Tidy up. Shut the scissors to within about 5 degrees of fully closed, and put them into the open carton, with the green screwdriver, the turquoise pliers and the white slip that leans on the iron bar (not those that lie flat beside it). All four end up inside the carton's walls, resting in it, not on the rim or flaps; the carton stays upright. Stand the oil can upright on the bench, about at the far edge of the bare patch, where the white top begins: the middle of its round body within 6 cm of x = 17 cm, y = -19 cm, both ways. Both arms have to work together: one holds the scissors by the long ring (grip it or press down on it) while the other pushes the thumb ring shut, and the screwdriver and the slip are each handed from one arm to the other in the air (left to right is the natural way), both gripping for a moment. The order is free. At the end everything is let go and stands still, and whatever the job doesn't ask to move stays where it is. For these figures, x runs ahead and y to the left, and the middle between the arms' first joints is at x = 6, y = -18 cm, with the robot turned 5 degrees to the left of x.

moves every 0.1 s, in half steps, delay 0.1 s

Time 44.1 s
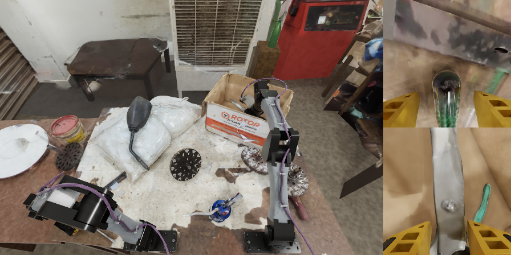C552 R580692425501593538581477554035 L390706292502600501545498589055

R490534502496498500490
R490536504496498500490
R491528505
R493516506500500500490
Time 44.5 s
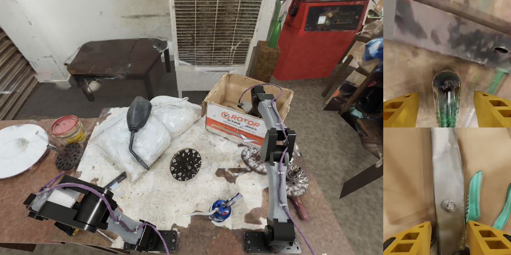C552 R579701423501595531580481556035 L390706292502600501545498589055

R496494509
R495492511
R495492511
R495492511
R495492511
R495492511
R495492511
R495492511
R495492511
R495492511
R495492511
R495492511
R495492511
R495492511
R495492511
R495492511
R495492511
R495492511
R495492511
R495492511
R495492511
R495492511
R495492511
R495492511
R495492511
R495492511
R495492511
R497492512504500500518 L500500500500500500460
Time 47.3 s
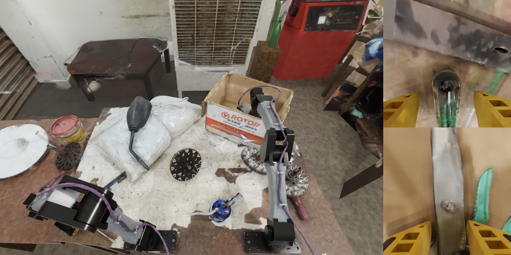C552 R579703422501596529580482557035 L390706292502600501545498589055

R497492512504500500518 L500500500500500500460
R495492511504500500517 L500500500500500500464
R499494508 L500500500500500500477
R501492507 L500500500500500500477
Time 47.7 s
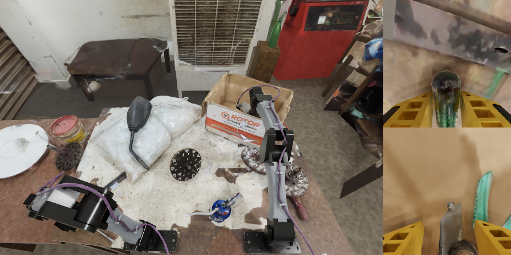C552 R578702423501595530580481557052 L390706292502600502545498589024

R505490509 L500500500500500500477
R502468512508500501500 L500496500
R500452511511500500500 L497492501
R496416509515498500500 L493472501500500504490
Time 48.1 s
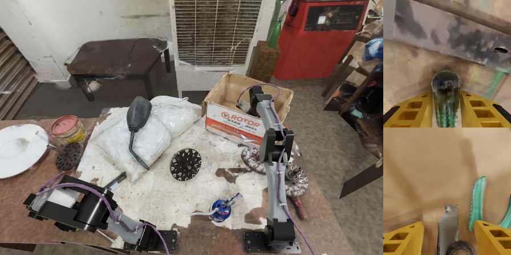C552 R578701424501595532580480557052 L390706292502600502545498589024

R495372513523498501500 L490452502501500507490
R492318514534498501500 L488408503503500512490
R490278509543498501500 L487366505503500519490
R489254495549500503500 L491332522508506527490
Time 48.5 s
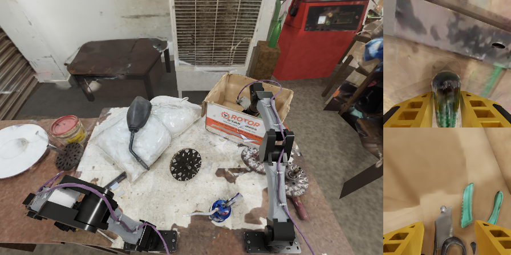C552 R577693426501592539579476556052 L390703292502600501545498589024

R490240487555502504500 L504322536511512531490
R484252471554504512500 L528346566512524527490
R480276465553506518500 L544368595517536522490
R464308448547508533500 L561392623521546522490
